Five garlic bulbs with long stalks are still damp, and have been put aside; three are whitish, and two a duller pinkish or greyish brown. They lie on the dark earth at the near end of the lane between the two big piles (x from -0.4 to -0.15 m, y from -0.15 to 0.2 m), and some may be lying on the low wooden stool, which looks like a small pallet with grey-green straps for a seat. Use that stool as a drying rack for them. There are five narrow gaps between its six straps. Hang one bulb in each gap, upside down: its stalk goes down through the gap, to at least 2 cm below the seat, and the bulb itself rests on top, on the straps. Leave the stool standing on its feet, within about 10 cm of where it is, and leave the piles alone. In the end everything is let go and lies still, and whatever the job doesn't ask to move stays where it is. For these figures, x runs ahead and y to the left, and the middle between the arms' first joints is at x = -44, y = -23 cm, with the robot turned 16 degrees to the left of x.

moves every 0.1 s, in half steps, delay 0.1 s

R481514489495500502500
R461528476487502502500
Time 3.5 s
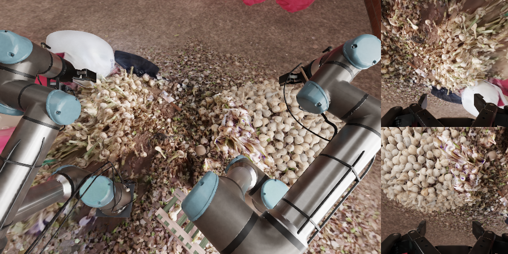C560 R594643382502587549400501502087 L390643388500587550400500501087

R423554452475504504500
R392578435465504505500
R365596418458506506500
R349608406452506508500
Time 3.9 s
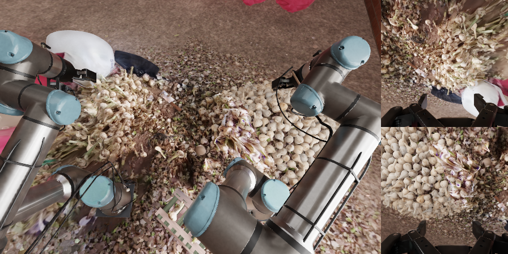C560 R584650377501592539400500503087 L390643388500587550400500501087

R339616398448506507500
R334618395446506506500
R333622393446506506500
R333622393444508505500
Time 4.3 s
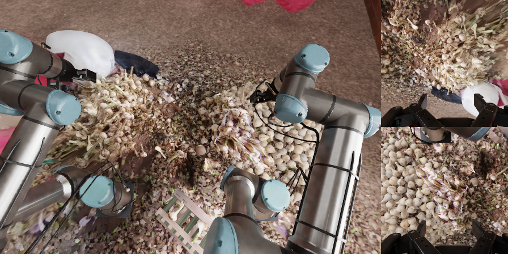C560 R565664365498598519400497506087 L390643388500587550400500501087

R331622392445508504500
R330622391443508503500
R330622391443508503500
R331622389443506503500
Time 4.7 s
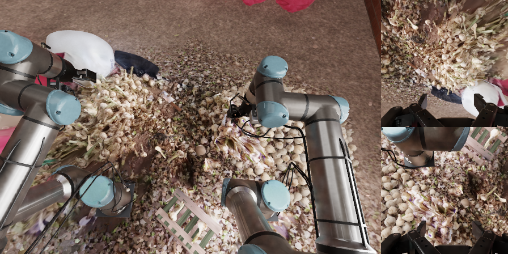C560 R544679353496600496401496510087 L390643388500587550400500501087

R329622388443506503500
R329622388443506503500
R336616392446506502500
R342612398449506501500
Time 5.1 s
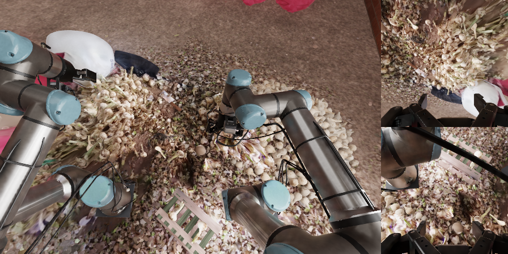C560 R523693340494596473401497513087 L390643388500587550400500501087

R367594414456506501500
R393576429463506500500
R429552451475504500500
R456532468484502500500
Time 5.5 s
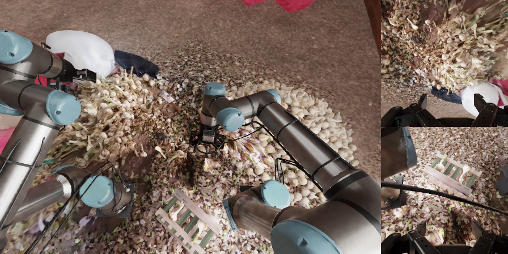C560 R508704330492590457401499516087 L390643388500587550400500501087

R477518485493502501500
R489510491
R495504497
R497502498
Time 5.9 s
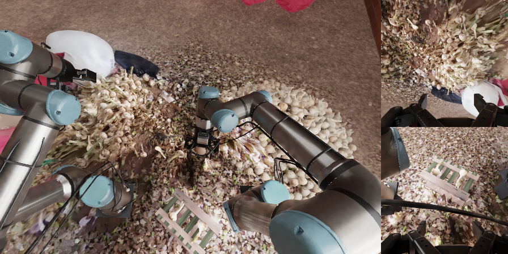C560 R505706328492588454401500517087 L390643388500587550400500501087

hold
hold
hold
hold
R503502474498500499485
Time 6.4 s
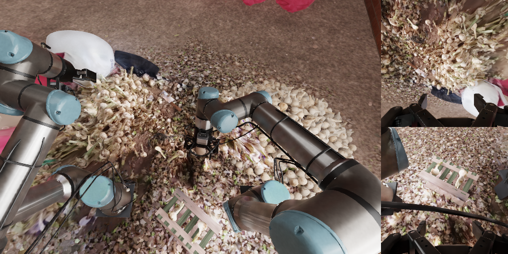C560 R505706328492588454401500517087 L390643388500587550400500501087

R504504447497502501485
R507506398495504502485
R509508358493506501490
R510518322492506502500
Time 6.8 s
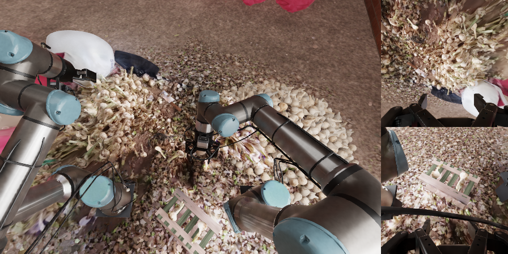C560 R505707322491588453402500518072 L390643388500587550400500501087

R511526300490508501500
R512536287490508501500
R513544280489508503500
R513558280489508503500
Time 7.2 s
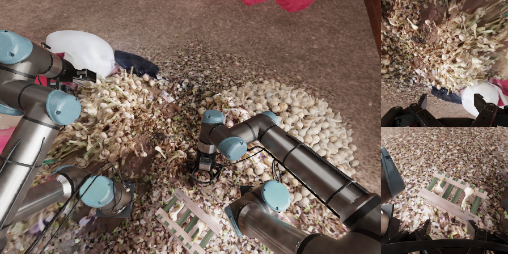C560 R506710296489586450402500521072 L390643388500587550400500501087

R514570283489508503500
R512590307490508501500
R511606329490506501500
R507606378493504501500
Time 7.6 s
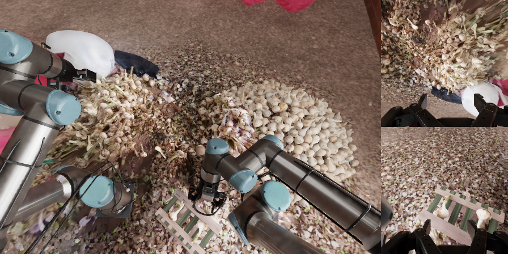C560 R507719271486583446403500524072 L390643388500587550400500501087

R504600415
R502572451
R501548473
R501526487
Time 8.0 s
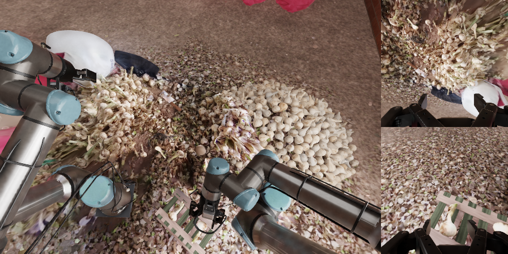C560 R508729262486582445403500525072 L390643388500587550400500501087

R501514494
R499506497
hold
hold
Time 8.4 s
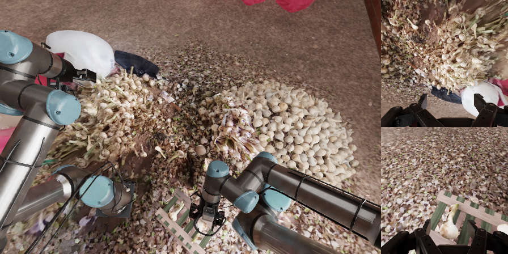C560 R508732260486582445403500525072 L390643388500587550400500501087

hold
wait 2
R500504504494504503500
R501510507486508504500
R501516510480510507500
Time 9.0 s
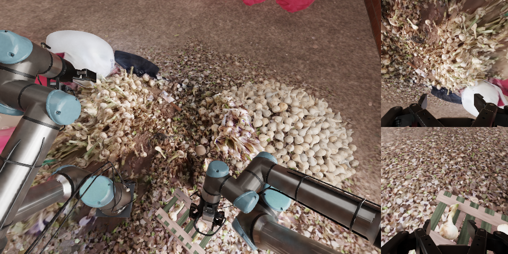C560 R508732260485581444403500526072 L390643388500587550400500501087

R500522512475512509500
R501524510475512507500
R501526507478510506500
R498528503484508505500
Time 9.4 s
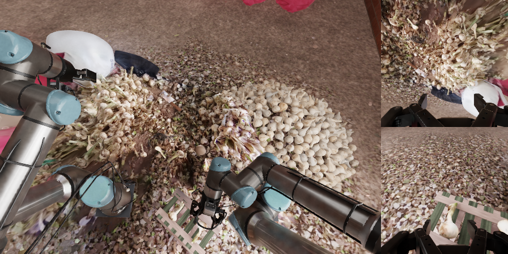C560 R508735262480575437405500531072 L390643388500587550400500501087

R498530499489506503500
R497530496494504503500
R497530496
R498530495
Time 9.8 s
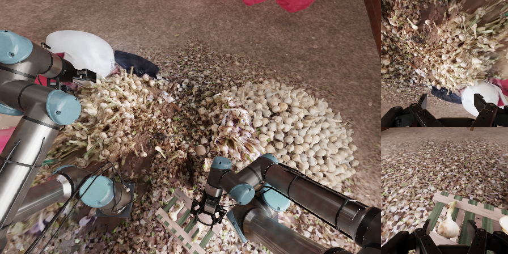C560 R508738262477572434406500533072 L390643388500587550400500501087

R497530494
R498526495
R498522495
R498518495
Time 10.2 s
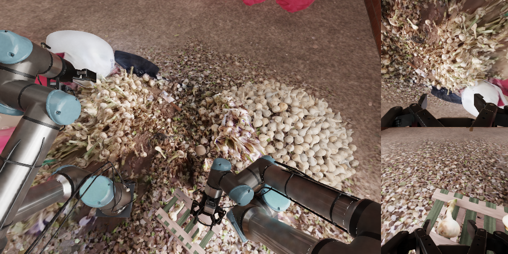C560 R507741261477571434406500533072 L390643388500587550400500501087

R498514495
R499510497500500500460
R499506497500500500460
R501504498500500500460
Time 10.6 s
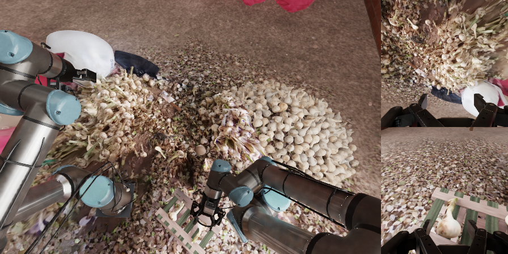C560 R507743261477571434406500533072 L390643388500587550400500501087

hold
R500502500500500500460
R500502500500500500460
R500500500500500500460
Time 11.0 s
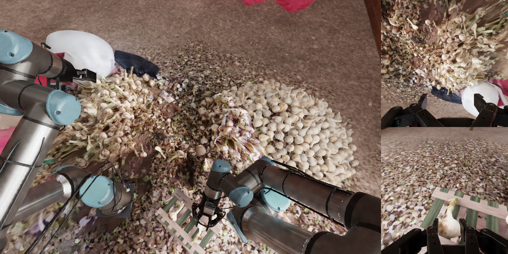C560 R507743261477571434406500533043 L390643388500587550400500501087

R500500500500500500460
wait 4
R500476500
R500452500
R500414500
R499384502
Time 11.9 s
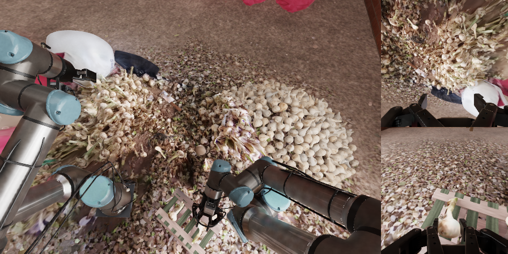C560 R507740260477571434406500533043 L390643388500587550400500501087

R498378499518492508490
R497378494535482515490
R495402488563466522490
R494426483585454529490
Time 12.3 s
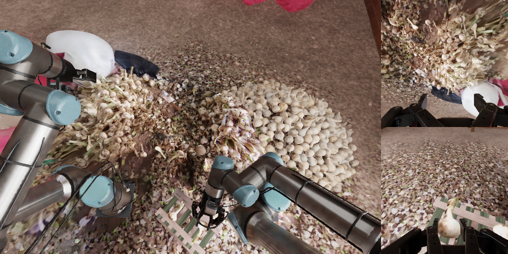C560 R507726260477576439404494528043 L390643388500587550400500501087

R492448482601442529490
R487462481610436529490
R484470480613430524490
R481474480615426521490
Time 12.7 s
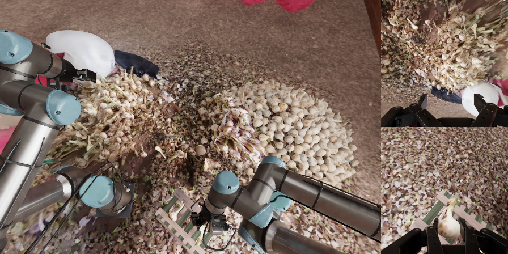C560 R507722258481594471402479497043 L390643388500587550400500501087

R479480477613424511490
R477484476614422505490
R478488474609426494490
R478492474603428489490
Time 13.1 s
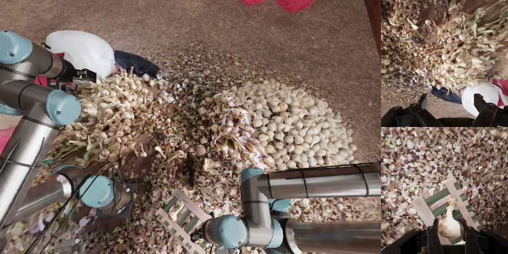C560 R506721256482598511410488457043 L390643388500587550400500501087

R482508479580446488490
R485524482559460489490
R491524488536476493490
R494518494520486497490
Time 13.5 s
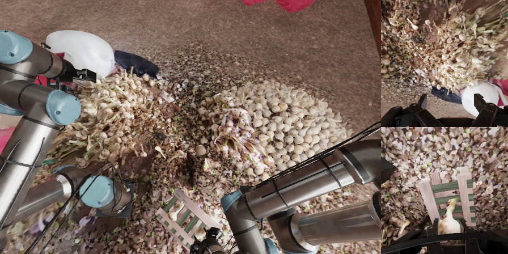C560 R504722254482592536421508439043 L390643388500587550400500501087

R495510497510492499490
R497504498504496500490
hold
hold
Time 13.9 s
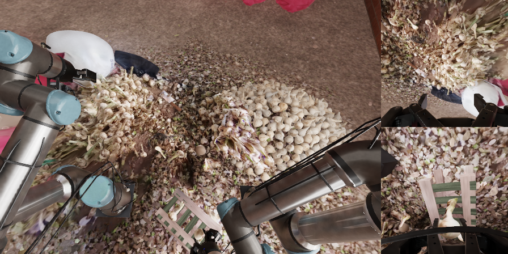C560 R504724253481589541424513437043 L390643388500587550400500501087

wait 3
R499506497
R500512496
R501520494
R502524492
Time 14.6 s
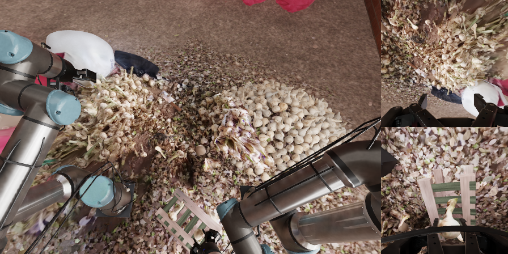C560 R504725253481589541424513436043 L390643388500587550400500501087

R504528493
R503530495
R501532498
R500532500
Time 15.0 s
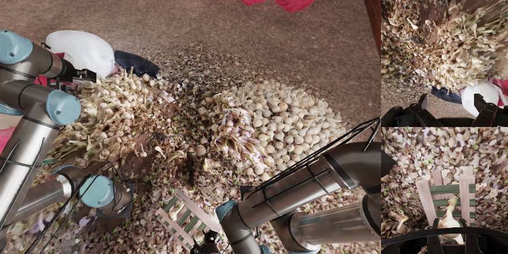C560 R504728252481589541424513436043 L390643388500587550400500501087

R499532502
R498532503
R498532503
R498534503
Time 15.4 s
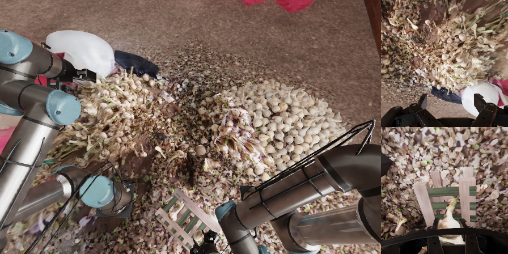C560 R503731252481589541424513436043 L390643388500587550400500501087

R499526502
R499526502
R500526500
R500528500
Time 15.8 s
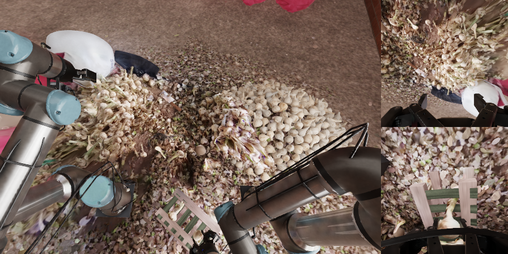C560 R503735252481589541424513436043 L390643388500587550400500501087

R501530498
R504530497
R505532496
R506530497
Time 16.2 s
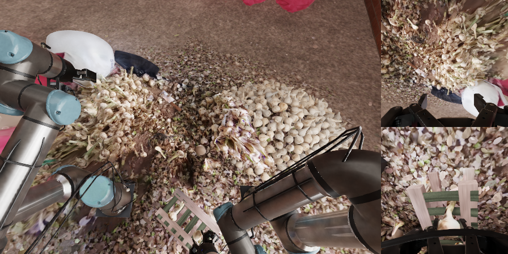C560 R503738252481589541424513436043 L390643388500587550400500501087

R507528495
R507526495
R507524495
R506518497
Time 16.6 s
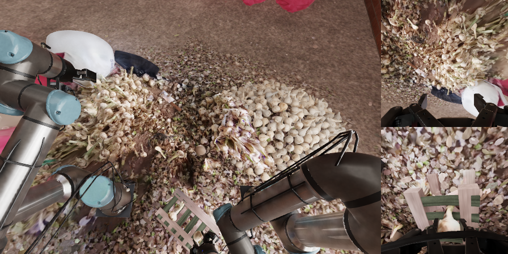C560 R503741251481589541424513436043 L390643388500587550400500501087

R504512497
R503508499
R503504499
hold
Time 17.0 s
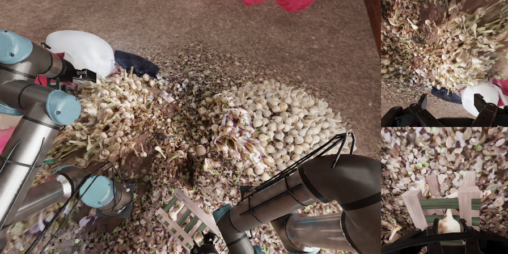C560 R504742251481589541424513436043 L390643388500587550400500501087

hold
hold
R502502501502500501515
R502500501502500501515
R500500500502500501515
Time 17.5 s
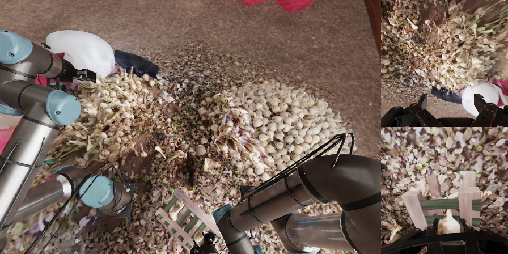C560 R504743251481589541424513436043 L390643388500587550400500501087

R500498500500500500515
R500478496500500500511
R503456490
R505428482
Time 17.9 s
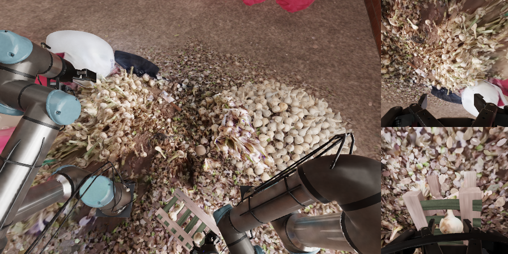C560 R504742251481589542424513436058 L390643388500587550400500501087

R507406479
R500400484500486491515
R489398491504472481515
R470414508507448463515
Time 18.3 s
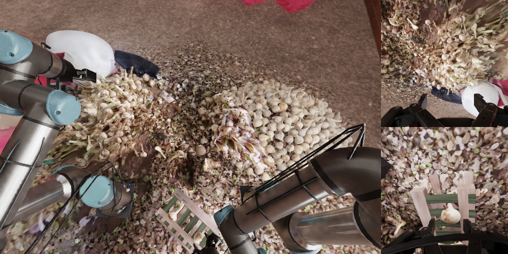C560 R505731249481589542426515434058 L390643388500587550400500501087

R453430522510426449515
R439450535510408437500
R430464543510398430500
R423476547507390426500
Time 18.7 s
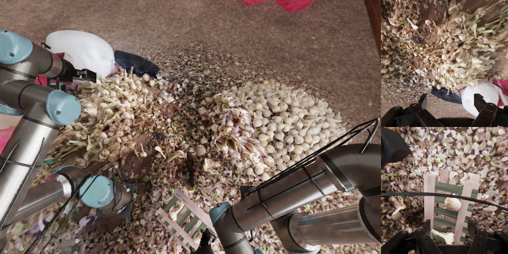C560 R499723251488591541455532416073 L390643388500587550400500501087

R422482550504386424500
R419486551502384423500
R418488553497384423500
R418490553495384424500
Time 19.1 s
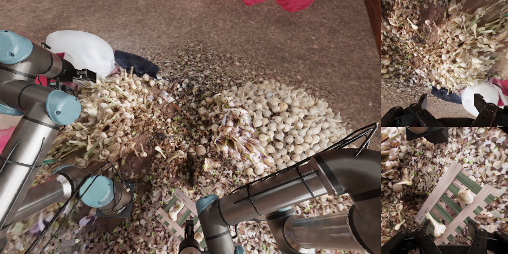C560 R490721257498592540510540409073 L390643388500587550400500501087

R418492553490384423500
R419498555486384426500
R419502555484384427500
R429530552482396435500
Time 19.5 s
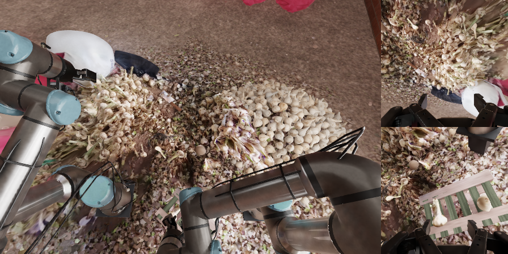C560 R480721264509592538562525426073 L390643388500587550400500501087

R438556550482408442500
R458572538487436458500
R474578529491458475500
R486560517494478485500
